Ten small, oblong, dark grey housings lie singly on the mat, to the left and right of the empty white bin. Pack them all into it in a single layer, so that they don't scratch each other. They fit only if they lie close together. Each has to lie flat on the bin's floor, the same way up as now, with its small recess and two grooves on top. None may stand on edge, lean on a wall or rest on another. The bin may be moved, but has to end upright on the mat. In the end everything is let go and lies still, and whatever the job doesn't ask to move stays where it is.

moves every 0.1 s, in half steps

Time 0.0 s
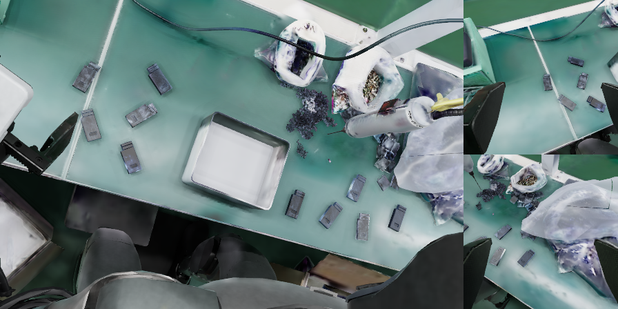C570 R639622240476557579597505525082e614606179 L492625281550557565580497440082e477624221

R496500501498496500500 L502500500498506500500
R492500502496490499500 L505500497497510503500
R482504503493478498500 L511504495492524508500
R476506504488468495500e515462502 L516508492488534511500
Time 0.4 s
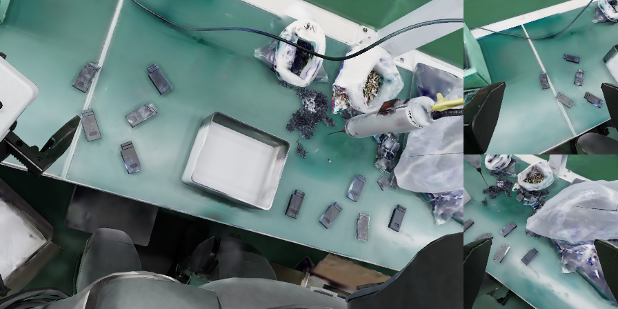C570 R638622240471559575594505532082e615605180 L494625280554560559575497434082e476622222

R467514506485456491500e520454507 L522518488484550517500e468448496
R455516511483448492500 L525524485482558519500e467440500
R448522513485438491460 L533530483486568524460
R444530508481432488460 L536534487488574526460
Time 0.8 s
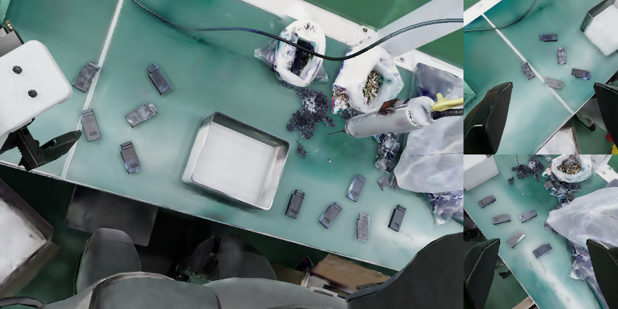C570 R630625242453568556580504560059e619598183 L499630278562572531547497412059e470612224

R442538507479424481464e528458538 L537544482489582532464
R439544505479420476484e528450544 L532550481491584537483e479436549
R432548507483414473494 L532556479498588542493e484432552
R428548510490412476500 L536556480502590541500
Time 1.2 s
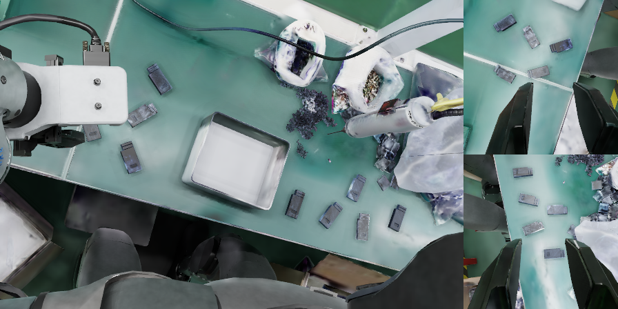C570 R620632244446581522542503591034e624591192 L505638274549587496497497400033e467602233

R426554509492408469500 L541556481509590535500
R429560504492406467500e516454578 L535560483514590538500
R428564500495408466500e513500569 L533560483519586534500
R431570489494410467500 L532560481520586530500
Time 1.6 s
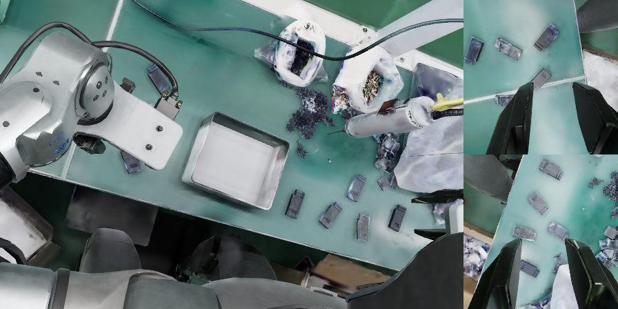C570 R606640249459591496486498599034e627588204 L511648273521597486445500416033e471590246

R432578486496414468500 L532560479521578524500e593378598
R443566496505414464500 L532558473515568519500e584440580
R449560501512418466500e493550560 L547548488519556501500
R448556507517420471500e489540561 L548530519533558502500
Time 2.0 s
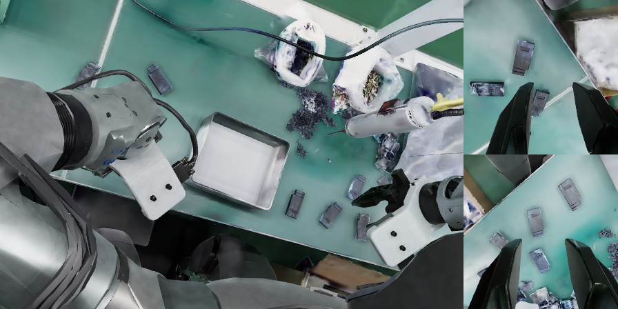C570 R595650250482597486439500579034e626601215 L513660265501599485417493444033e483580260

R452552506519426477500 L544522526532546498500
R450552505518430483500 L540516529531538498500
R456544507519440485500 L536506536526524495500
R461538510517448487500 L531500540523514494500
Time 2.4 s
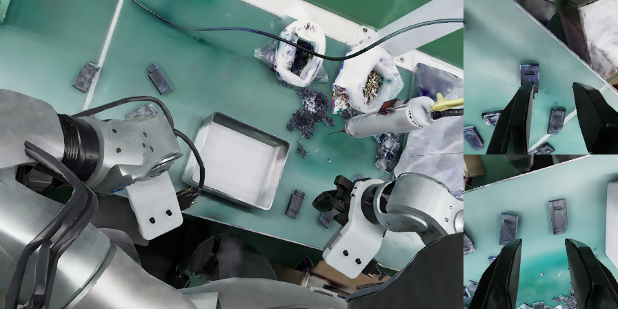C570 R586659251495600493413499550034e623608223 L517665264497600492408494460033e482590262

R469530510514460490500e487504538 L523492542519506493500
R475526508511468493500e490494535 L515490533515504494500
R484522502505482497500 L511490526512502497500
R489520497502492500500 L503494514506502499500
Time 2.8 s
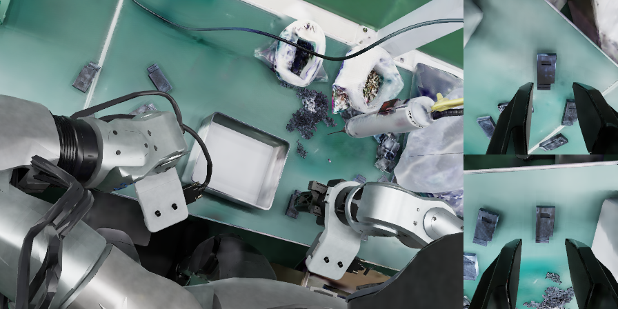C570 R582663252499600498406500535034e621609227 L519665267500600497408498462033e481593261

R494510501 L501494512
R496504501e500484516 L502494514
R496500501e502482516 L500496508
L500498506
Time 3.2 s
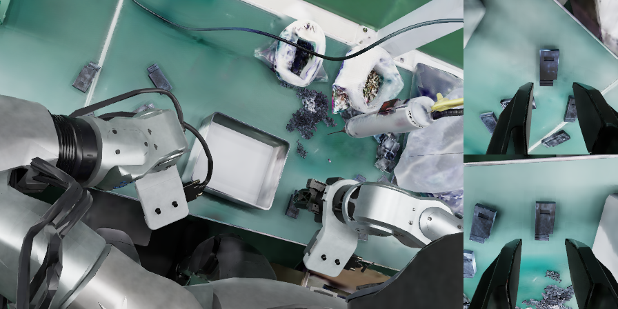C570 R582664253500600500406500535034e622608229 L519664268500600499407500463033e481593261

R492502494
R495498497
R496498499
R496498499
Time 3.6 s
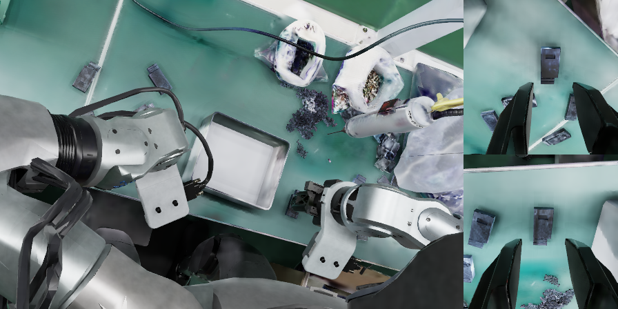C570 R581664252500600499406500534034e621608229 L519664268500600499407500463033e481593261

hold
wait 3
Le500500500
L496500501500500502500e500498500
L493500504501500504500e500496500
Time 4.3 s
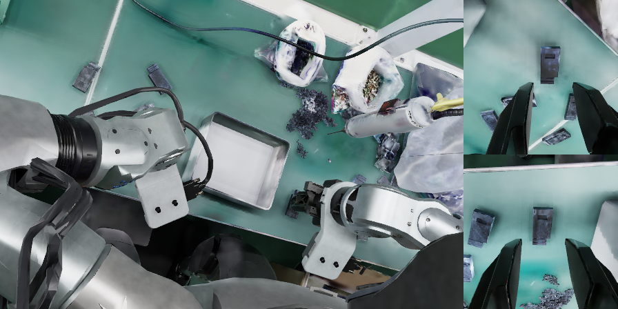C570 R581664252500600499406500534034e621607229 L519664269500600499407499463033e481592261

L485498508503500505500e500492500
L482498511504502507500e500488500
L476496512504502507500e500486498
L474498511504502509500e500484498
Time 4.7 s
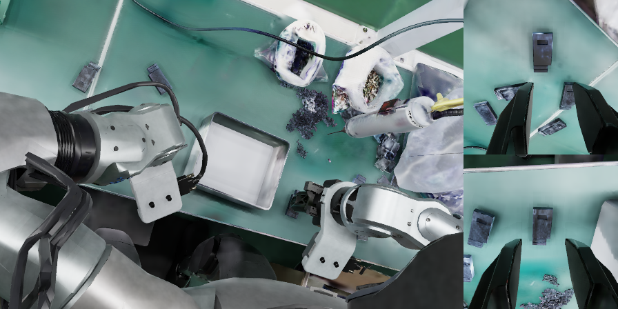C570 R581664252500600499406500534034e621607229 L516663271496600503407497463033e481590261

L468496512505500511500e497482497
L464496513505500511500e497482497
L460494514503500514500e496480493
L456494515503500514500e496480493
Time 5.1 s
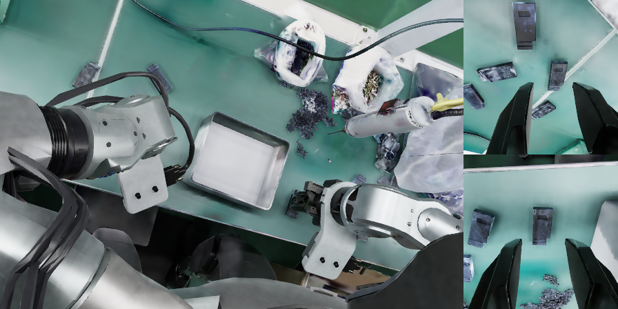C570 R581664252500600499406500534034e621607229 L511661275490599507407493463033e480587260

L454494514503498514500e496482491
L450492513503496514500e493482487
L452494512503494512500e493482487
L451492510503492512500e493484487
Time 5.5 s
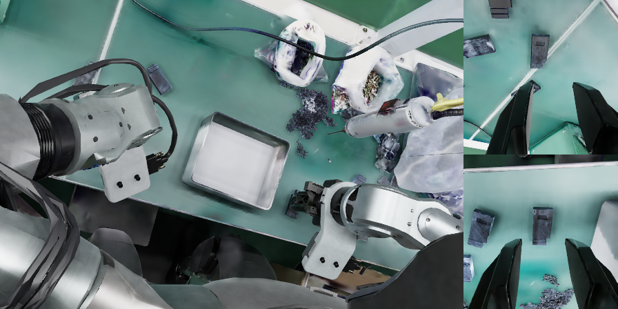C570 R581664252500600499406500534034e621607229 L504659279484598512409489460033e479584258

L450494507502492510500e490486486
L451496502501490510500e490490484
L452500500498490509500e490492484
L456500499498490507500e490496484
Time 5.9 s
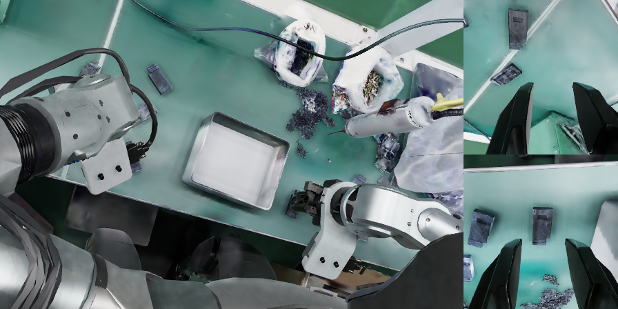C570 R581664252500600499406500534034e621607229 L497657281480597514411488455033e477582255

L462500497499490504500e487498483
L465504492497490503500e488500485
L470508489494492501500e490504486
L476512488493492498500e491506488
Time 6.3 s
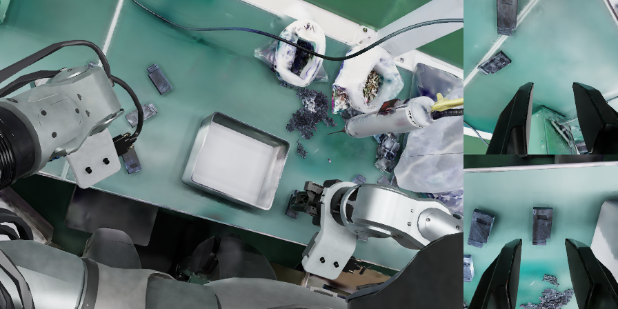C570 R581664252500600499406500534034e621607229 L493657282481597513414490450033e474582251

L482516486493494496500e491510488
L490512492495496495500e497504495
L506498517504502493500e506492509
L529492532509504485500e502500508
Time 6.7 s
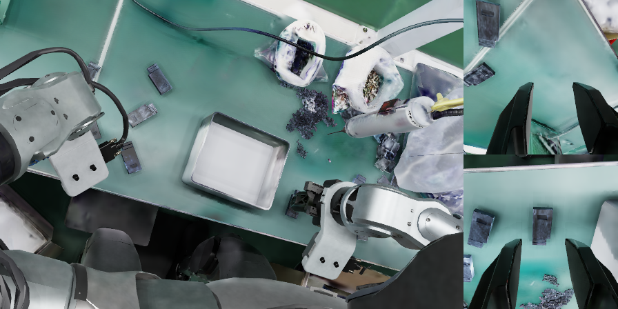C570 R581664252500600499406500534034e621607229 L491660279483598508415490448033e472585249

L525506510499502488500e500508508
L525510502495504489500e498516509
L536506513500506485500e495524503
L550494535508508482500e493528504
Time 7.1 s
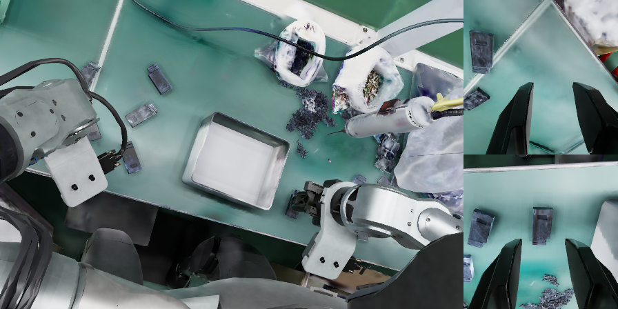C570 R581664252500600499406500534034e621607229 L492664273487599499415488449033e473586251

L557490543512510481500e491530504
L557484552513512480500e491528506
L554482550514514482500e494524510
L547484546513514486500e495518514
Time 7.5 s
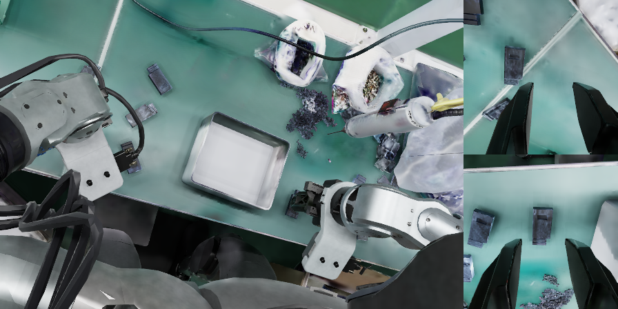C570 R581664252500600499406500534034e621607229 L499665276496600500411496455033e474589252

L537490530508514490500e498512517
L525500510500512494500e499508521
L516504498495512497500e499504521
L512508491494510500500e499504521
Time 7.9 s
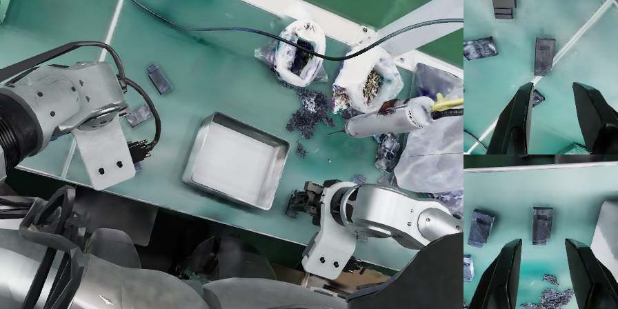C570 R581664252500600499406500534034e621607229 L504663280500600503407501463033e475591254

L510508489492508500500e497504519
L508508490494506500500e497504519
L508504492494506500500e496502517
L506504492496504499500e494500516
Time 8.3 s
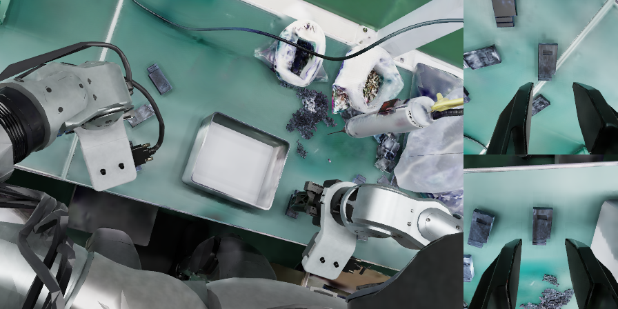C570 R581664252500600499406500534034e621607229 L505664279499600501405499468033e476591255

L506504492e494502516
L505502495e493502512
L505502497e491502513
L506500499e491502513
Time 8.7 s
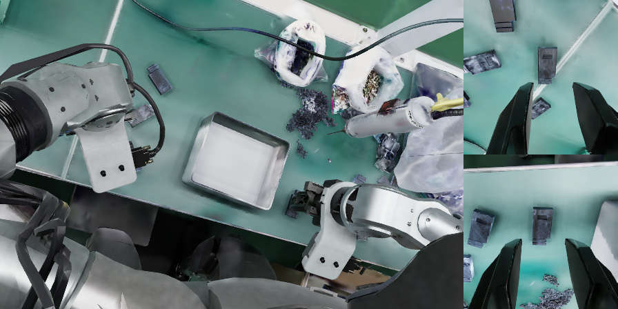C570 R581664252500600499406500534034e621607229 L505664279499600500405499469033e476591256

L506500499e491502513
L506500499e490502511
Le490502511
Le490502511
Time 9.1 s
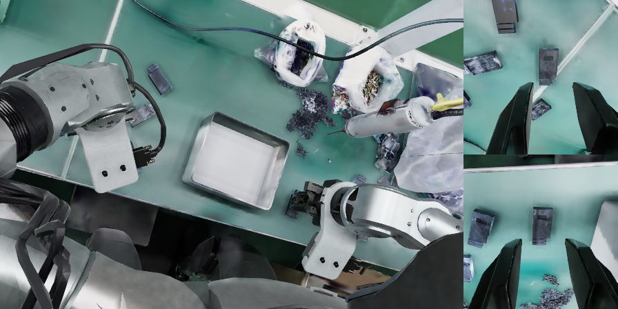C570 R581664252500600499406500534034e621607229 L506664279499600500405499468033e476591256

Le490502511
Le490502511
Le490502511
L493498489
L486496477500502500500
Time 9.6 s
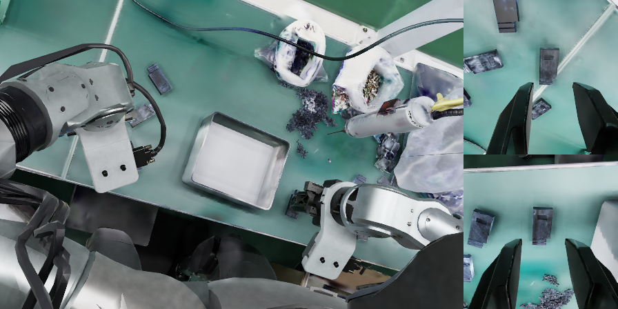C570 R581664252500600499406500534034e621607229 L505664278500600500406500467033e476590255

L469494450
L457494430
L453492421
L459492420
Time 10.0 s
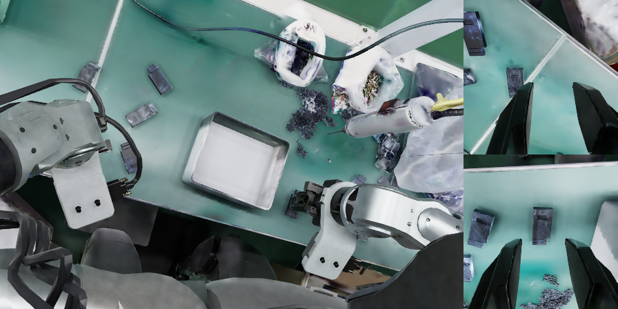C570 R581664252500600499406500534034e621607229 L498662268500600500406500466033e472583248

L466494432
L474498445
L487502466
L493502481
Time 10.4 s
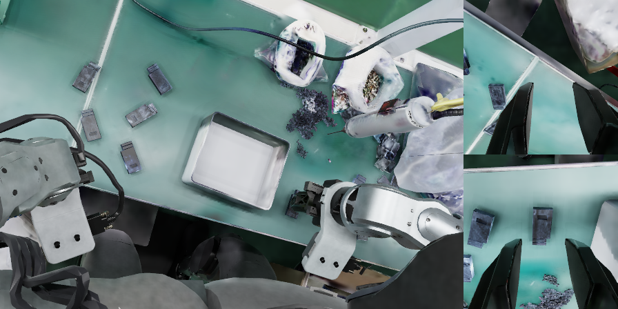C570 R581664252500600499406500534034e621607229 L495661261500600501405501467033e471578243

L497502488
L495502489
L495502489
L494502491
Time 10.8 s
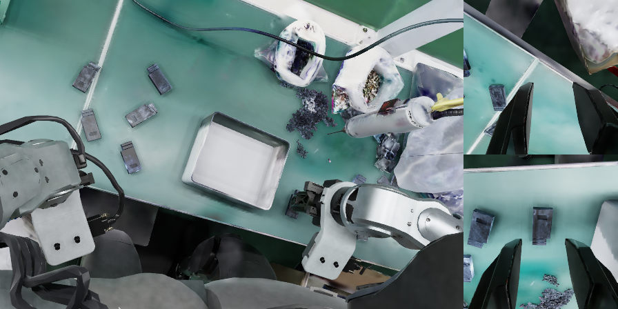C570 R581664252500600499406500534034e621607229 L495662260500600500405500468033e471578243

L496502493
L497500495
L497500497
hold
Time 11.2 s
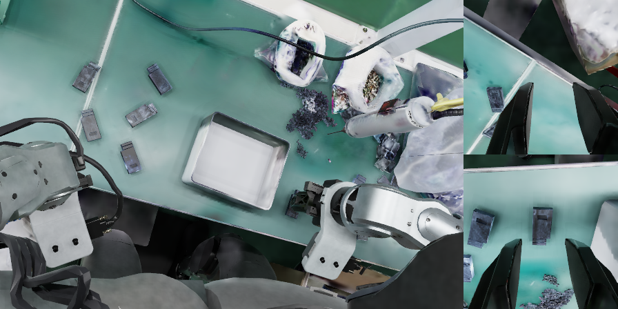C570 R581664252500600499406500534034e621607229 L494662260500600500405500468033e471579243

hold
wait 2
Le489518482
Le480538462
L495506487e474554449
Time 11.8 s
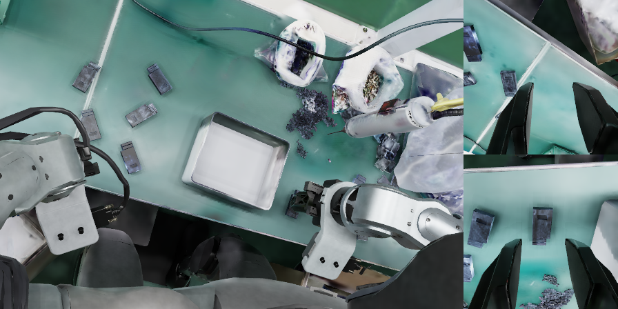C570 R581664252500600499406500534034e621607229 L496659265502600508405504469033e469582239

L485518456483498504500e479562450
L488518453481500505500e484568453
L493514465484502504500e490574453
L497512472486502503500e495582456
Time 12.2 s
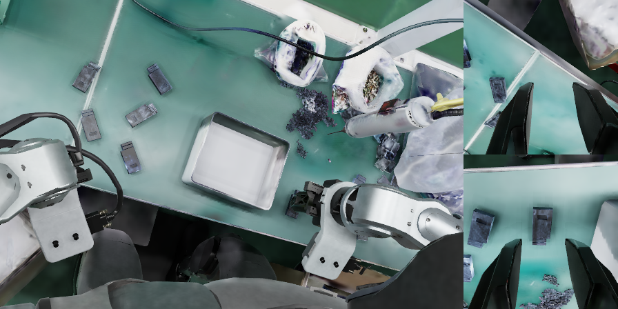C570 R581664252500600499406500534034e621607229 L494661261500600503406501466033e467592231

L503510481490504501500e502588458
L510506489495506497500e511594462
L514504497499506496500e511578472
L513502501
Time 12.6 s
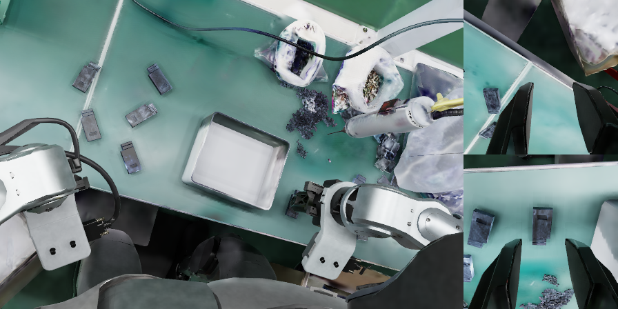C570 R581664252499600499406500534034e621607229 L493662259499600499405499468033e467602225

L512502505
L510500508
L508500506
L505500503
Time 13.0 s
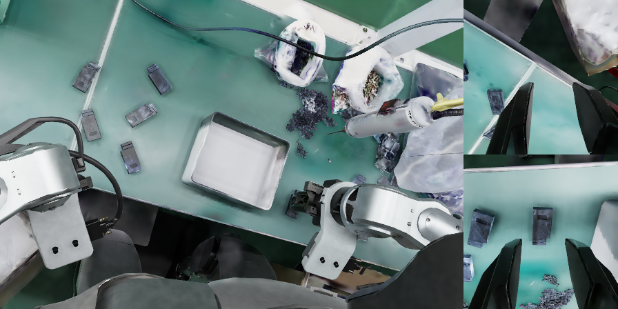C570 R581664252499600499406500534034e621607229 L494662259500600500405500469033e468605225

hold
hold
hold
hold
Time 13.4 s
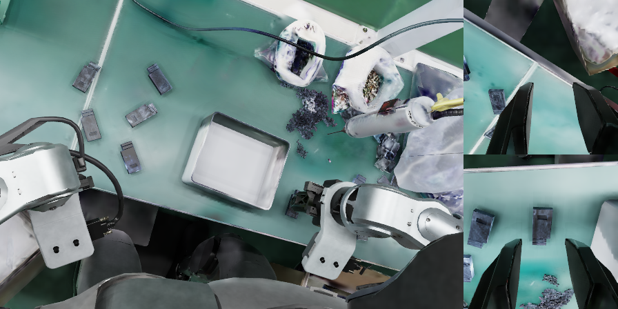C570 R581664252499600499406500534034e621607229 L495662259501600500405501469033e468606225

hold
R500508502 L516500506
R503516503500502500500 L530500511500498500500
R506530507 L561500520498496500500
R508538506500504498500 L582500520498494500500e507504585
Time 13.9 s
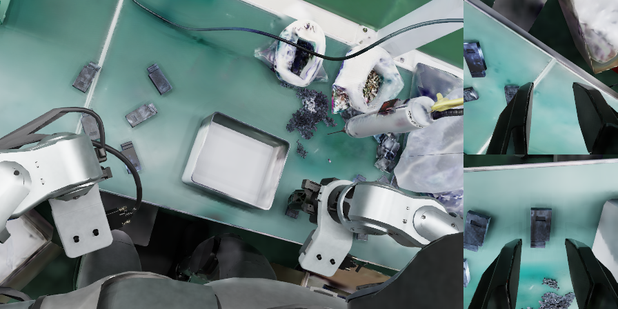C570 R581667253499600499406499535033e621608229 L502661264501600502405502468033e469609231

R505536503 L596504521496492501500e518516603
R506532500e496504507 L594510511492490502500
R504522499e498498509 L579520502490490501500
R506514499 L557526498491494504500
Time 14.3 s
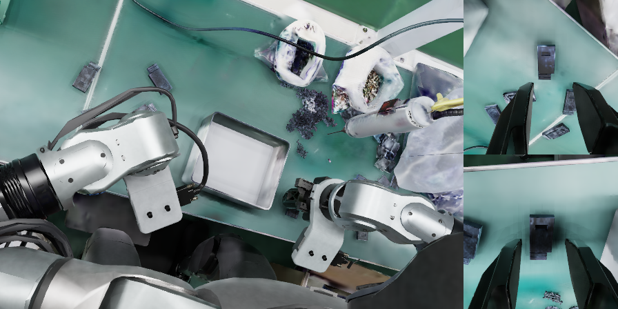C570 R581671253499600499406499535033e620609230 L519662268504600500406504465033e474616246

R504508499 L521524501496496507500e521514532
R502504501 L505514503500498506500
R504502501500500498479 L494508500
R502502501500500498479 L501502504
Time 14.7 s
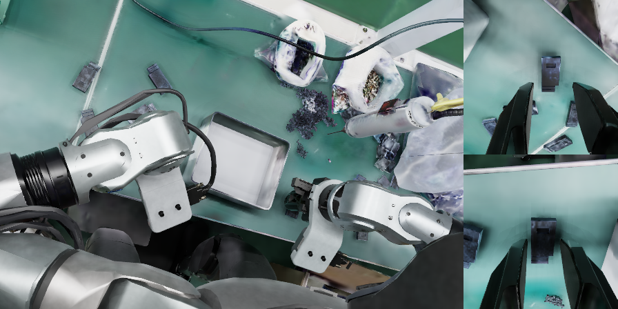C570 R581672253499600498407500536021e620609230 L520665267500600496407499464033e477618249

R502500501500500500488 L502498508
R502500500500500500495 L502498510
R502500500500500500495 L502496510
R502500500500500500495 L502498508
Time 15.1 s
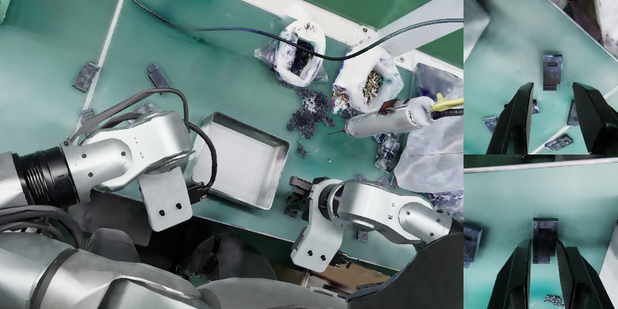C570 R581672253499600498407500536018e620609231 L521665267500600497407499464033e477618250

R502500500500500500505 L501498504
hold
R500496500
R500490500
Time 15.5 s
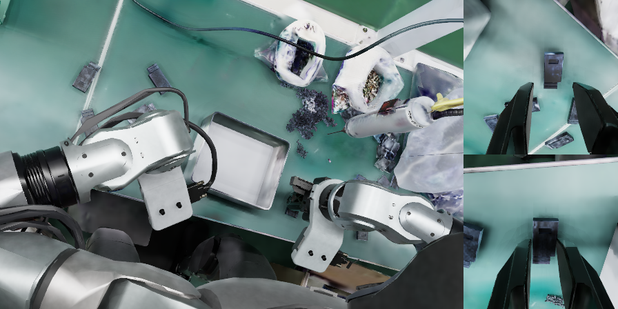C570 R582672253499600499407500536018e620609231 L521664268500600498407500463033e477617250

R498466500 Le494476516
R497442503 Le495470520
R477416514 L499502494
R459402525 L501504489
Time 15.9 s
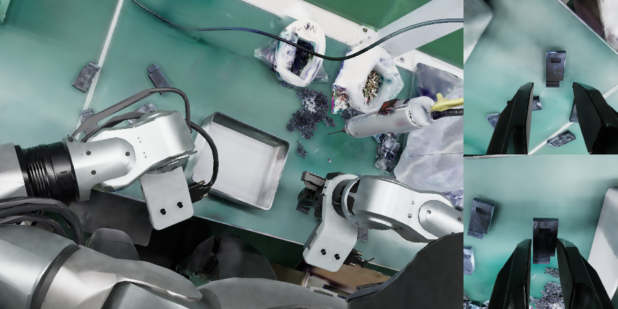C570 R581662255501600500406501535018e620605233 L521664268500600499407500464033e477614252

R437418543497498503500e467466572
R427442552e449470583 Le498474515
R427482554494500501500 Le498472517
R433510552492504500500
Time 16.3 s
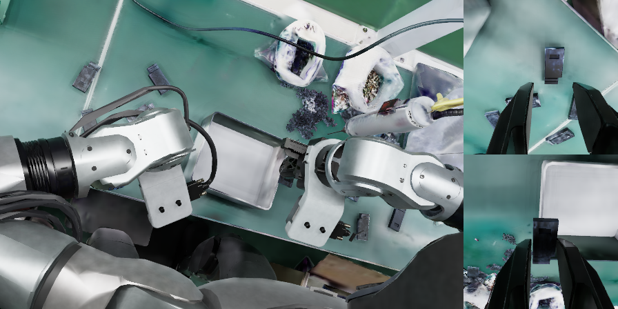C570 R568652265500600500405500532018e612600246 L521664268500600499407500464033e476612254

R451522543 L502504493
R470522535e459488533
R488514518e482476519
R493508506 L499498504e499480513
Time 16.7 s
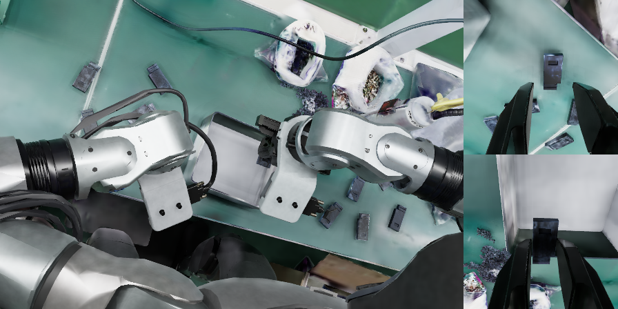C570 R563656270501600499405501533018e605600251 L521665268500600498407500464033e476611254

R495506497 Le499480511
R494500501
R494498501 L500504494
R494496501
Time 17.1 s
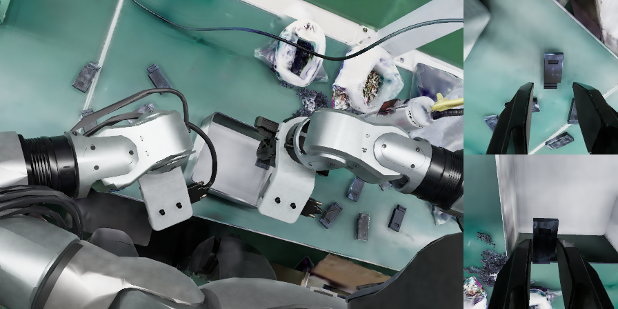C570 R563656270501600498406502533018e605599252 L521665268500600498407499464033e476610255

R496496501
R497496503
R497498503
hold
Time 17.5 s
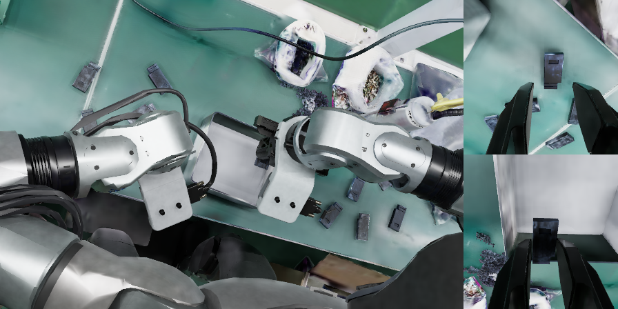C570 R563656270501600498406501533018e605599252 L521665268500600498407500464033e476610255

hold
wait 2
R502508500499500496500 L499508502
R504516501498500492500 L497516503
R511530501497500486500 L495530505
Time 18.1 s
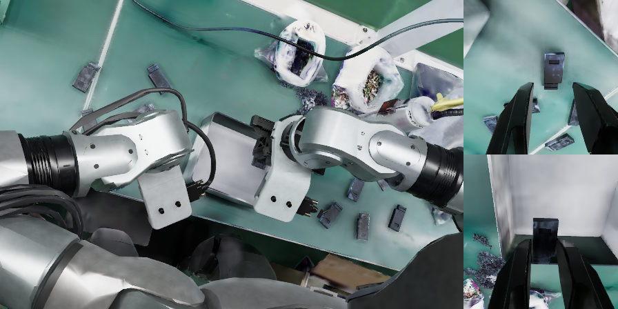C570 R562657270502600497406503533018e604600253 L521666268501600498407500463033e476610255

R517542502495502481500e475498515 L495538503
R519548503495502481500e472500513 L495538503
R519552501496502484500 L495532503
R516548496496502491500 L497522503
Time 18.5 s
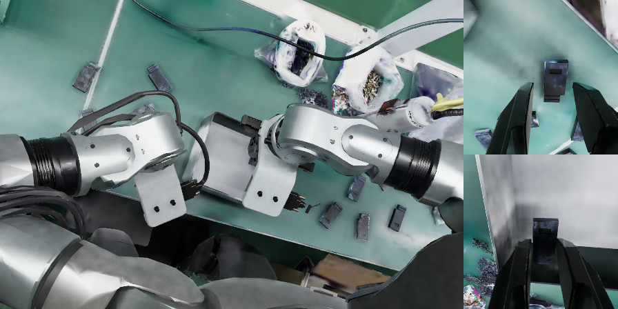C570 R564665271510599495407511534018e599601254 L520671268501600498407500463033e477612255

R512542497499500494500 L496514501
R510532499 L498508499
R508526500 L498506500
R506518500 L498504500502500501480e501494506
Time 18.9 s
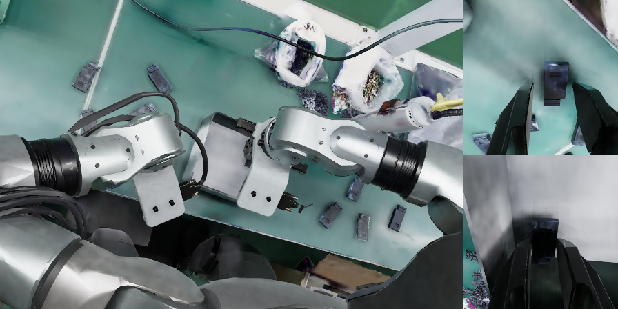C570 R564669270511599494407513535018e598603254 L520672268501600498407500463029e477613255

R506512499e495494503 L498504500502500501480e501492506
R506508499e495492503 L498502499500500502488
R507506496 L500502498500500500495
R504506493498500499514 L500496498500500500495
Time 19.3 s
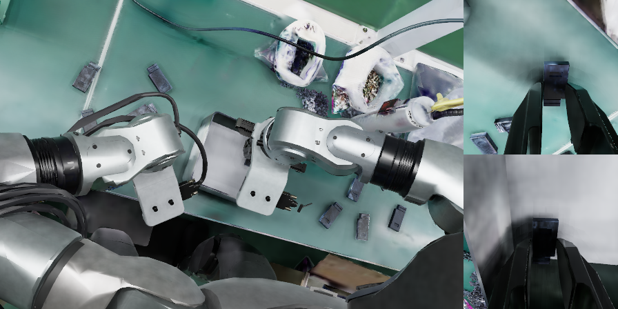C570 R565670271512599495407513534020e597602255 L520672269500600499407500463018e477612255

R503504495498500499505 L500490498500500500495
R503498497 L500478498500500500505
R503492497 L500466502
R504466499 L502454501
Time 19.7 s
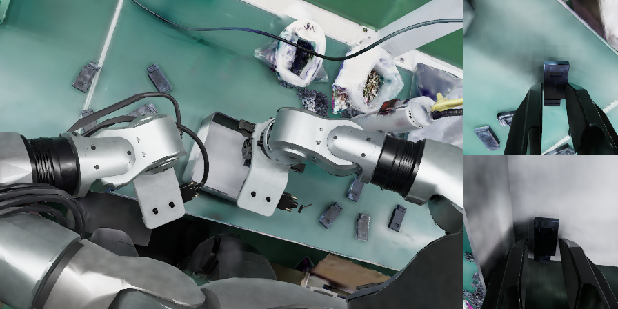C570 R565670270512599494407514534023e598601255 L520669268500600499407499464018e477610256

R502442500 L503446503
R498418500 L502444501
R495406497 L502444500
R497426497499500502509e509440502 L519446501500508498500
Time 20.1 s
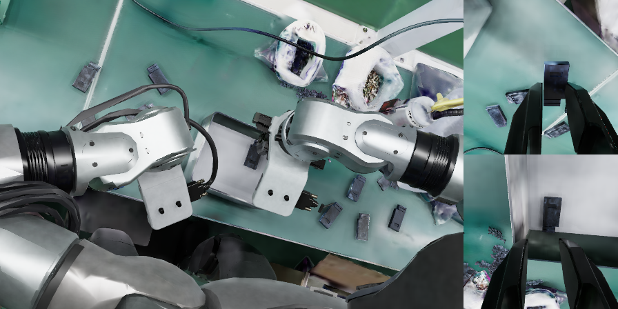C570 R566656271513599495407514534025e601594255 L520660269499600500407499464018e476605257

R499452494499500502509e504450501 L532448504500518498500
R519482479499508502506 L562460509498536499500e544514553
R541496467499514504500 L577470511496552501500e567520568
R568498452502522508500 L592488512497562503500
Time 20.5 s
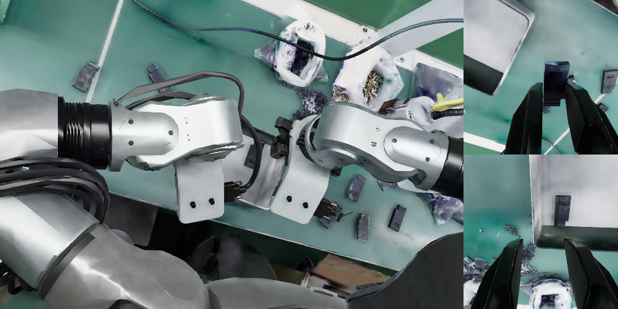C570 R570652268510599494409512539032e606588252 L533652271503600501401503488018e484607266

R581502438504524509500 L593502509496566507500
R594514431507528511500 L590512514498564507500
R595526426507526511500 L580520515498560509500
R588546432506524509500 L554526511498542507500
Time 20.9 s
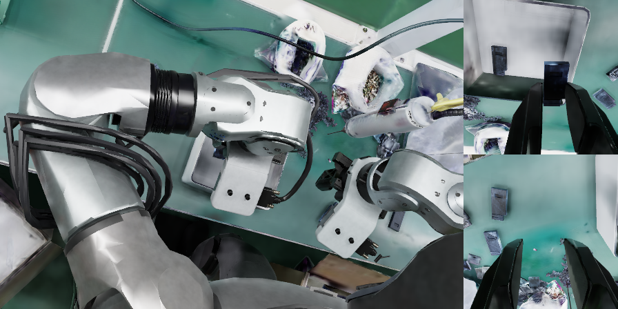C570 R587655256503600495419505558032e621586237 L549654272501600499404501527018e501609275

R577558437508518508500 L538524513499528504500e549478521
R551554456505510505500 L516514514502510501500e522468515
R536544472504506501500 L506506509
R514526488
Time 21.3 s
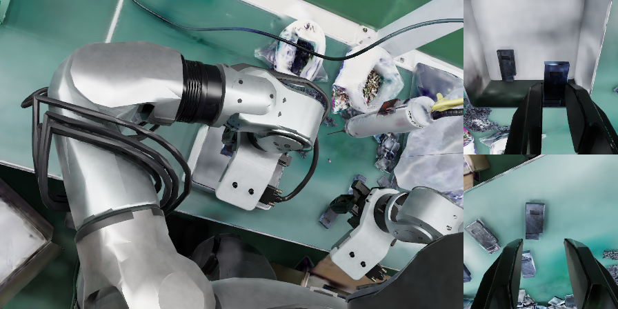C570 R595663249499600498423500564032e625587227 L552658273499600499407499536018e506607277

R513514493 L503494503
R507506496 L503492505
R506504492 L503492505
R506504492 L505494503
